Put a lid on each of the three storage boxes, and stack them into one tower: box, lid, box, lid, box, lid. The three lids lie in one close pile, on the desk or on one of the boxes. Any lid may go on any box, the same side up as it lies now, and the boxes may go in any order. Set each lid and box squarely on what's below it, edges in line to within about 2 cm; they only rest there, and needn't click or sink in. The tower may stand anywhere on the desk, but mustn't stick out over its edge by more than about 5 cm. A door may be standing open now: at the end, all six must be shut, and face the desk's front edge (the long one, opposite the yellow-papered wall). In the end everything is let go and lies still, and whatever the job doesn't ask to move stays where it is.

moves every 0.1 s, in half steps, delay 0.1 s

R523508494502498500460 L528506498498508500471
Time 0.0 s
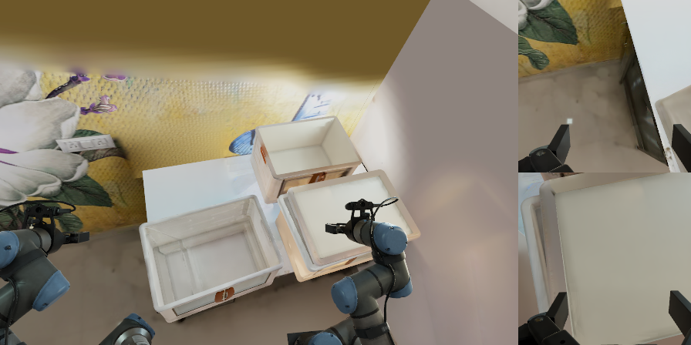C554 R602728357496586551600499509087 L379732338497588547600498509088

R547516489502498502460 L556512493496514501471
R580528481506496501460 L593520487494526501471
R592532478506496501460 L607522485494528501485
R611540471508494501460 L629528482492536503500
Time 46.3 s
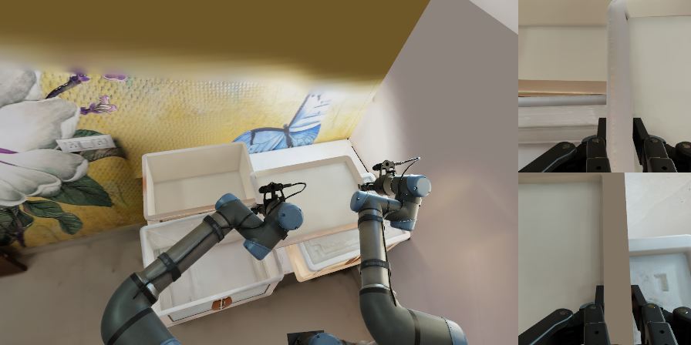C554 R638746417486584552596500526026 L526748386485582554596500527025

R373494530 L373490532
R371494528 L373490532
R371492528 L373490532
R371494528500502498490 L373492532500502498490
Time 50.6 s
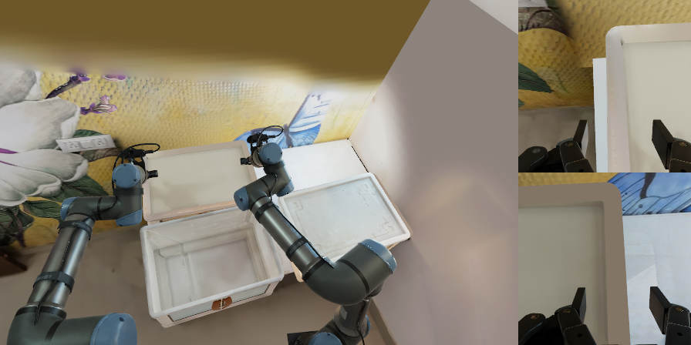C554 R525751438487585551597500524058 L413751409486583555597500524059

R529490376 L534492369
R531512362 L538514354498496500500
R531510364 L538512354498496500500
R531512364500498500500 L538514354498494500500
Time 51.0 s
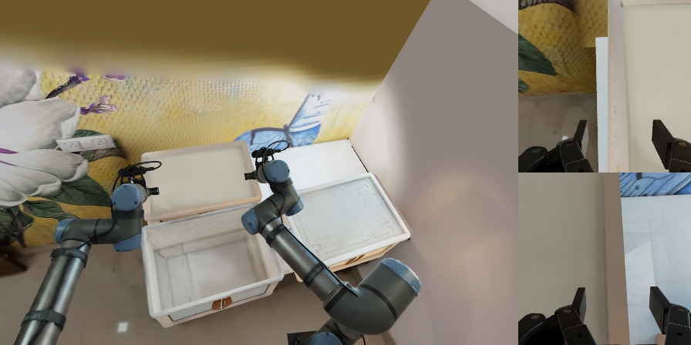C554 R531751412488585551597499525058 L420751382484584553596501527059

R533512363 L538516352
R533514363 L538518354498496500500
R533518363502498500500 L536520355
R532522367502496500500 L532522357
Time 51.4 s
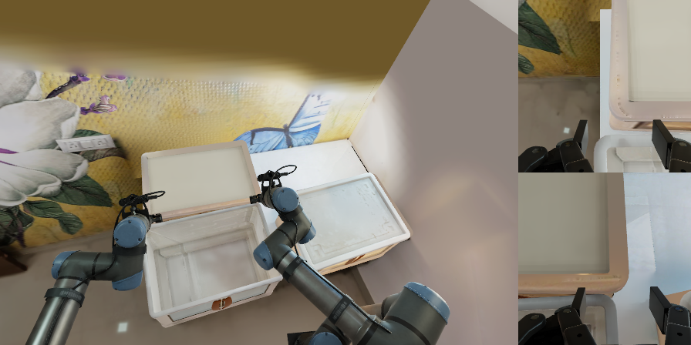C554 R536754391488585551597499525058 L426754359483584551596501529059

R533522371502494502500 L531524360500498498500
R528520384 L529522372
R528520394500496502500 L526520385
R523518413 L519518404
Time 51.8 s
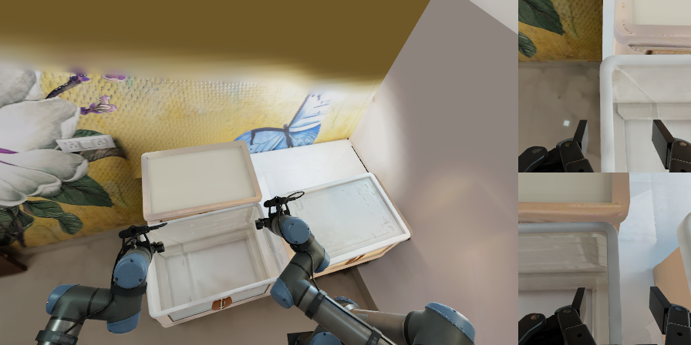C554 R541758369485584552596499528058 L431758335484584551595500530059

R521516424500496502500 L517516416
R512508458 L509510452
R505504481 L505504479
hold
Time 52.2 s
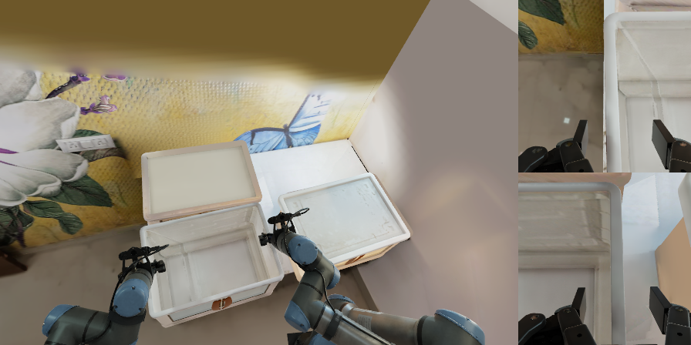C554 R544760360484584551595500530058 L433759325484584551595500530059

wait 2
R502528500 L500530498
R502554500 L500556498
R502570500 L500570498
R500562500 L500562500
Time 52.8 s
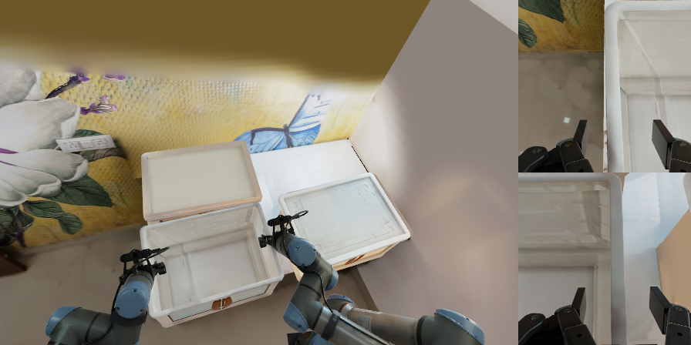C554 R544767360484584551595500530058 L433767325484584551595500530059

R500550502 L500548498502500498500
R500540502 L500540498
R500522502 L500520500
R500510500 L500510500
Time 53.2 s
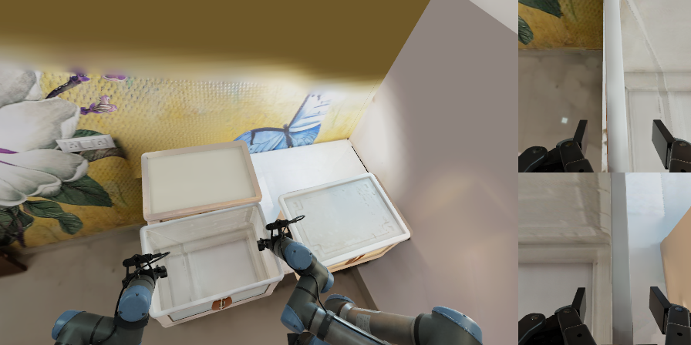C554 R544775360484584551595500530058 L433775324484584552595499530059

R500502500500500500486 L500502500500500500486
R500502500500500500486 L500502500500500500486
R502502500500500500460 L500500500500500500460
R500500500500500500460 L500498500500500500460
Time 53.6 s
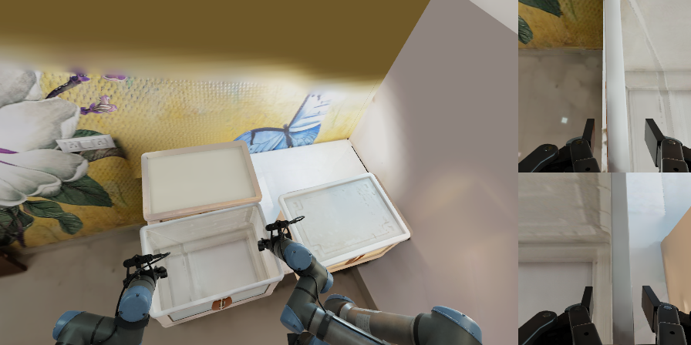C554 R544775360484584551595500530044 L433775324484584552595499530045

R500498500500500500460 L500498500500500500460
R500498500500500500472 L500498500500500500470
R500498500500500500487 L500498502500500500485
R500498500500500500489 L500498502500500500489
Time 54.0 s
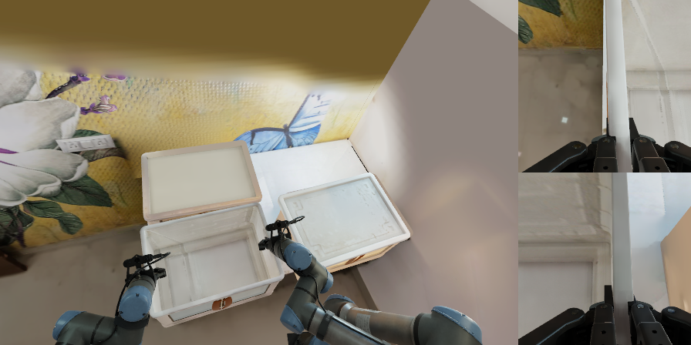C554 R544775360484584551595500530011 L433775324484584551595499530011

R500498500500500500489 L500498502500500500489
R500498500500500500489 L500498500500500500489
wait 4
R500492500 L500492500
R500486500 L500486500
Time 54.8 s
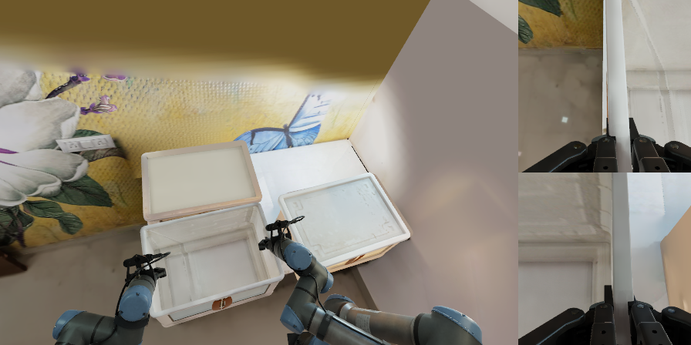C554 R544774360484584551595500530011 L433774324484584551595499530011

R502460490 L503460491
R507442479 L507442481
R510410472 L507410479502502500490
R510396472500504500490 L504398485
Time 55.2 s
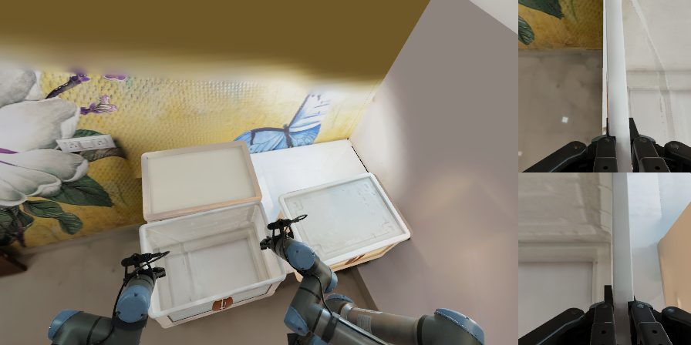C554 R545765357484584551595500530011 L434765322484584551595499530011

R506378477502506500490 L502380498502506500490
R507376479502508500490 L500378502502506502490
R505372483504506499490 L499374504502506502490
R505372483 L498376502502506500490
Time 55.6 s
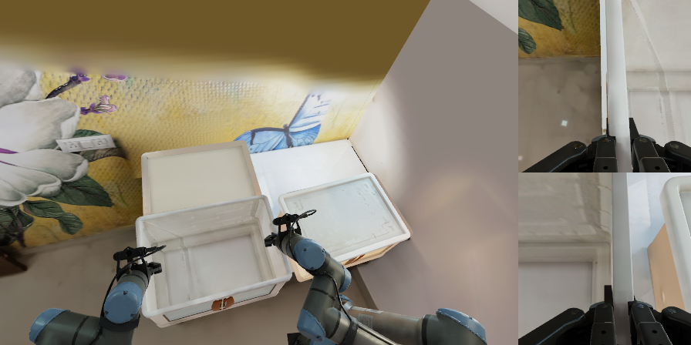C554 R547743353486584553597500526011 L434743322486583553596499526011

R503372483502504502490 L498374500
R505372483 L499374496
R504374489 L501372494
R503372493 L501374494500500502490
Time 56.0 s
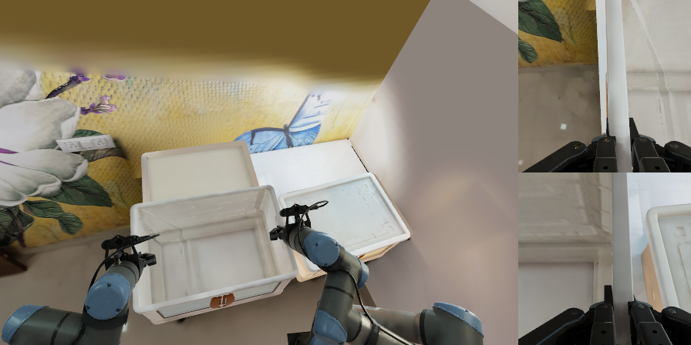C554 R547719350486583554597500525011 L434720321488583554597498524011

R497374509 L497376505
R495376521500498498490 L494376513
R485406559 L487404547496496501490
R480432590496496499490 L481430576494496499490
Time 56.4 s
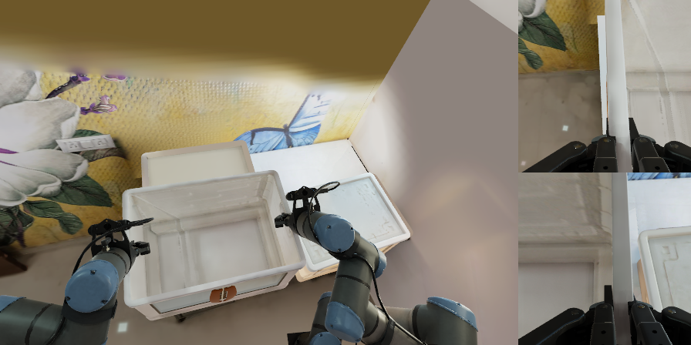C554 R546696356486583553597500526011 L433696325487583554597499525011

R472472618 L472470606494496499490
R469488624496498499490 L469488614496498499490
R469506626497498496490 L468506620
R469506628 L469506624
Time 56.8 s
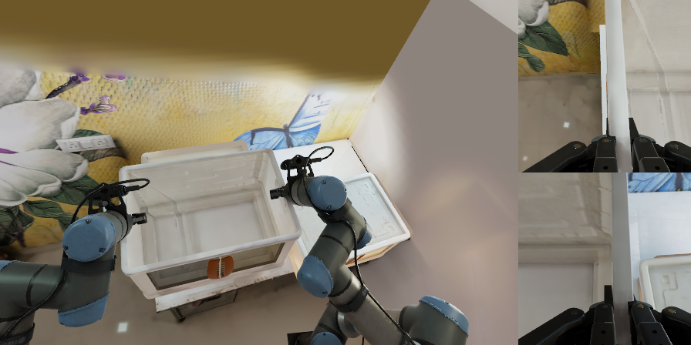C554 R541693375486585551596500527011 L429694343487585551596499527011

R469506628 L469504626
R469504626 L467502627
R469502626 L467500629
R469502624 L467500629
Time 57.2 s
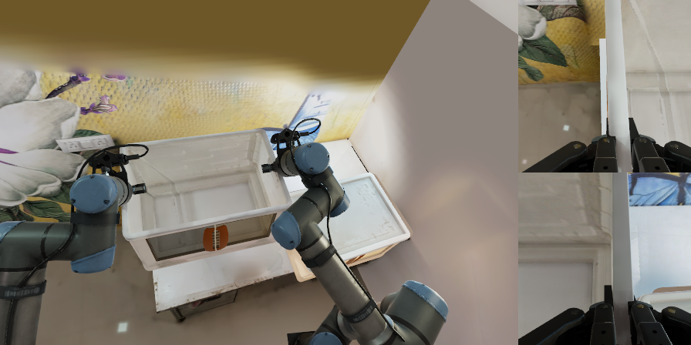C554 R535694400486585551596499527011 L422694368486585551596499527011

R471502624500502500490 L469502628
R470504622 L469504628
R472508622502502502490 L469508626502502500490
R472512620 L469512626
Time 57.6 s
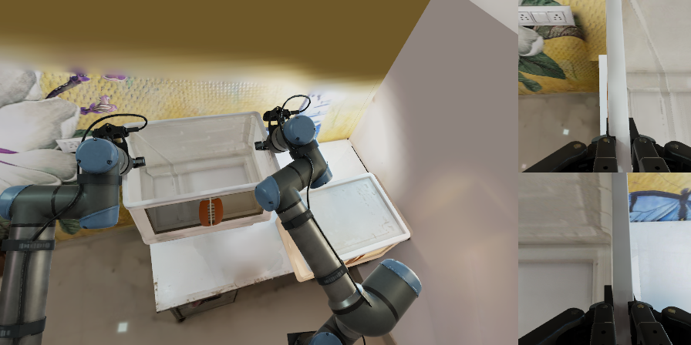C554 R530694420486585551596500526011 L418694388486585551596499527011

R474516607 L473516613
R477518599500502500490 L476516605
R482520578 L479518584
R482518568 L483516572500502500490
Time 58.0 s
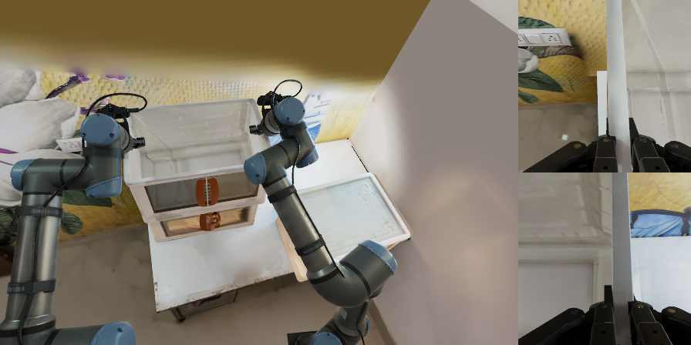C554 R526696438486584552597500526011 L413697407487584552597499526011

R490512538 L490510540
R497508517 L495504519
R500504500
hold
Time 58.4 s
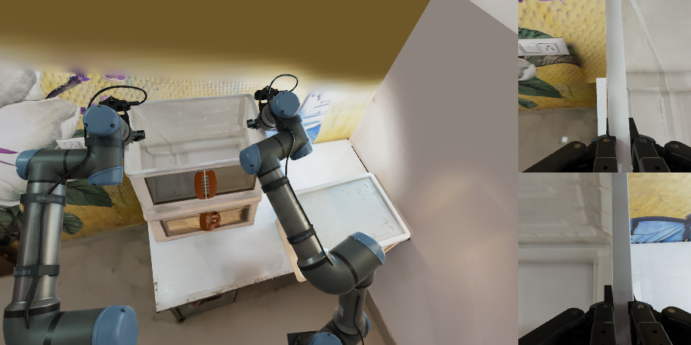C554 R525698442486584552597500526011 L412698412487584552597499525011

hold
hold
hold
R500510500 L502512498502500500490
R502518498504500499490 L501520496
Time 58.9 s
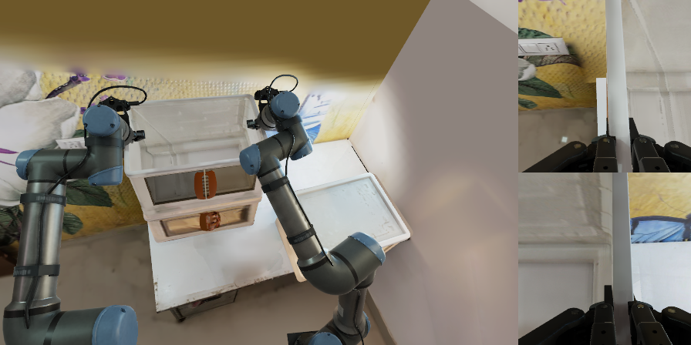C554 R525698442486584552597500526011 L412698413487584552597499525011

R502520498 L503522495504500501490
R502512498 L501514496
R500504500502500500540 L501506496504498501540
R500500498502500500540 L501500496502500500540
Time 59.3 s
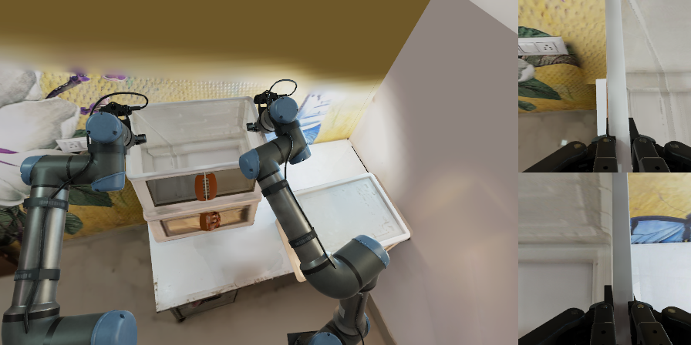C554 R525701442487583554597499526017 L412702412487583554597499525016

R500494498502500500540 L502496498500500500540
R500500498500500500536 L500500498498500500537
R500502500498500500523 L500502498498500500525
R500502500498500500511 L500504498500500500513
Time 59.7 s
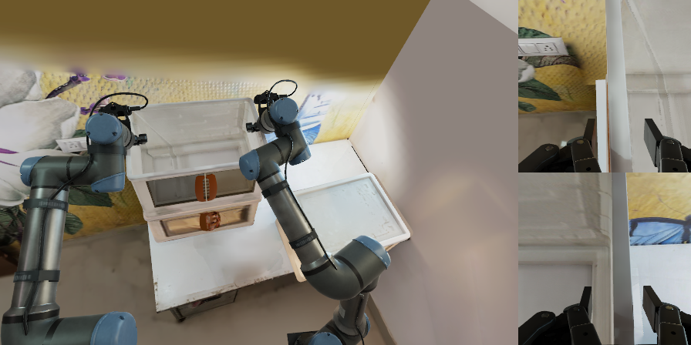C554 R525700442487583554597499526058 L412702412487583554597499525058

hold
hold
hold
hold
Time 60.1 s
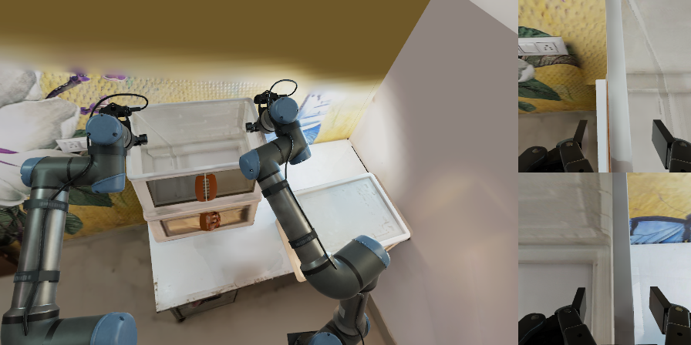C554 R525701442487583554597499526058 L412702412487583554597499525059

hold
R500472500 L500470500
R500442500 L500440500
R510416498 L512412496
R520414497 L521412491
R563448488500498500500 L568432469500498498500
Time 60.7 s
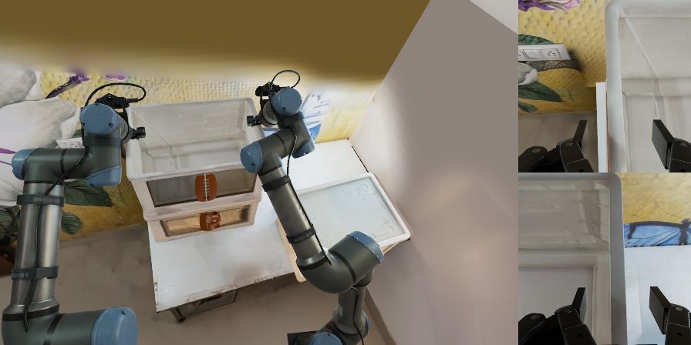C554 R526688442487583554597499525058 L414688411487583554597499525059

R598486483498496502500 L605460449
R632526475498494502500 L639490434497498496500
R632528475498494502500 L639496430
R633542473 L639506432
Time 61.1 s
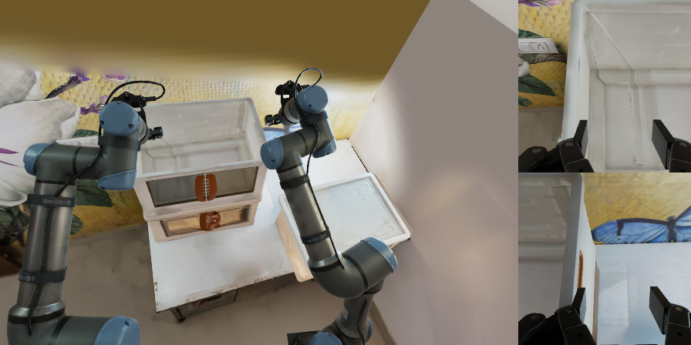C554 R549691438484584552596500528058 L438683399488584554596497526059

R633544473498496500500 L639508434500498498500
R635548473 L640510436
R635548473498496502500 L642514437
R637550470 L643522443498500498500
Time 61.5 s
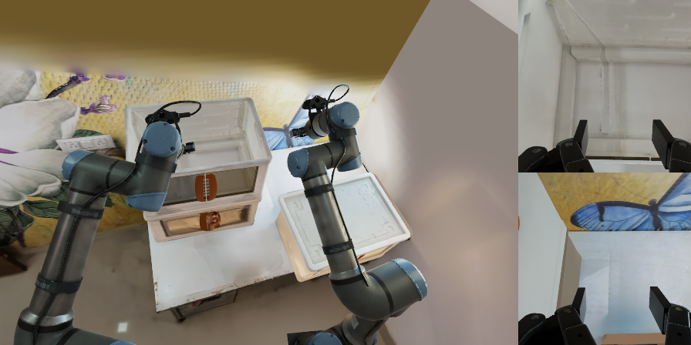C554 R570699434483584551595501530058 L460684388488584554596496527059

R639552470500496500500 L644528449
R639556468 L641542458
R639556468 L640554464498498500500
R634556467 L636572477
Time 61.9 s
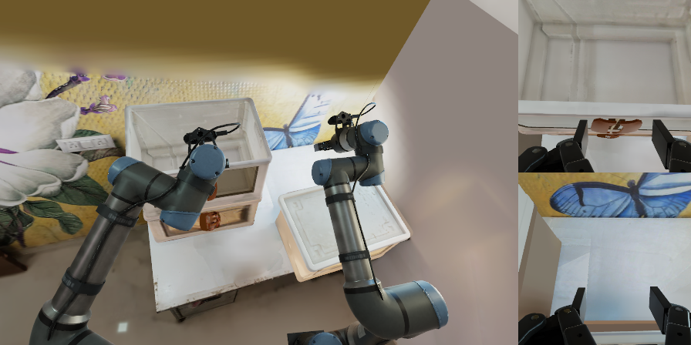C554 R599710428482585550595501531058 L489692379488584552596496528059

R631556467500498500500 L635580483498496502500
R627558468 L630588490
R624558466502496500500 L628594492498496502500
R622558467 L622598493498496502500
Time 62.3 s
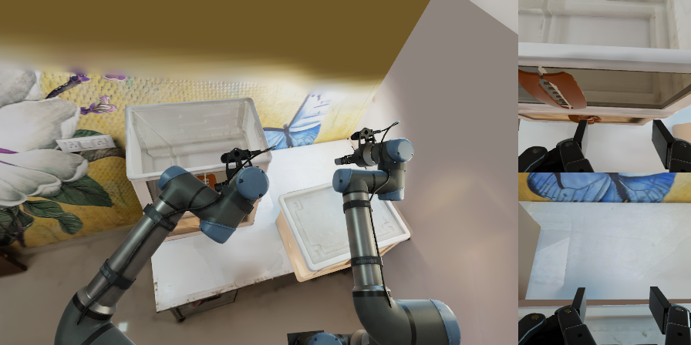C554 R619720423482585550595501532058 L509705377487584552596497529059

R622556465504498501500 L622600493
R622558465 L622598489500496502500
R622562465504500501500 L623598487
R622562465 L624596479
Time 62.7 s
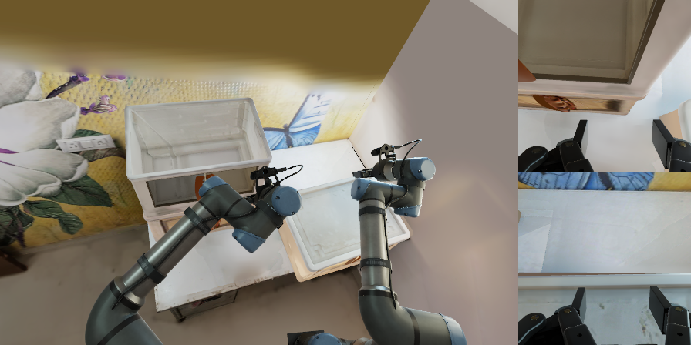C554 R641730417481583552594501533058 L531723375484585551595498532059

R622564465504500499500 L624594477500498502500
R620562463 L623592473
R618564463504500499500 L619592471
R608558467 L607586471502500502500
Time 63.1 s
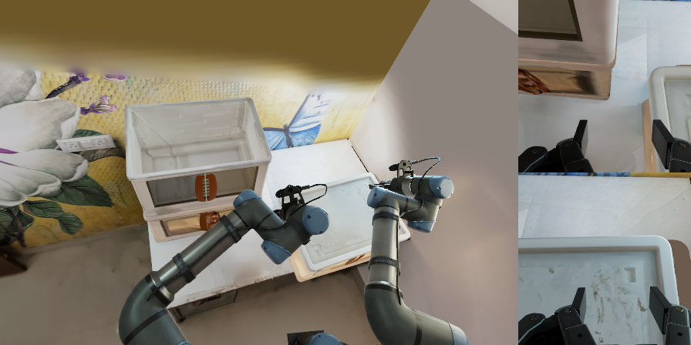C554 R663742411481582553594500533058 L553739371484584551595499533059

R600554468504500499500 L597578475
R581544475 L582566479
R571538477504500499500 L572558483502500500500
R539522488 L541538490
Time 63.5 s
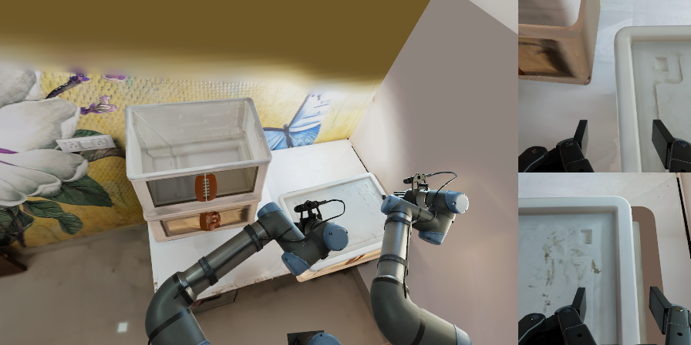C554 R680751405482581555594499533058 L569752366483584552595499533059

R517508493 L517520495
hold
hold
hold
